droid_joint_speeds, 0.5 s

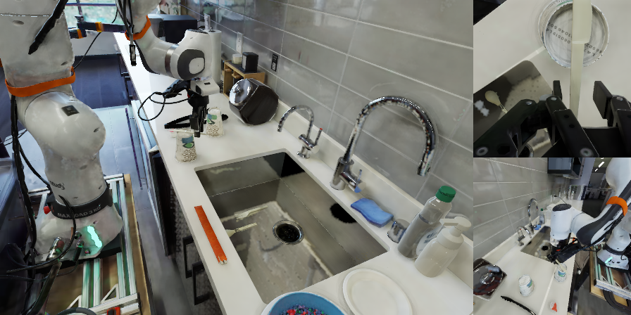R joints 27 2 10 -145 -1 146 69, 364 274 296, -3 -1 -100, 52 85 -2, 39. Camera 138 -600 809, 33 75 -57, 93 -37 5

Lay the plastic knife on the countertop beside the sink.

[0.00, 0.00, 0.00, 0.00, -0.01, 0.01, 0.00, 1.00]
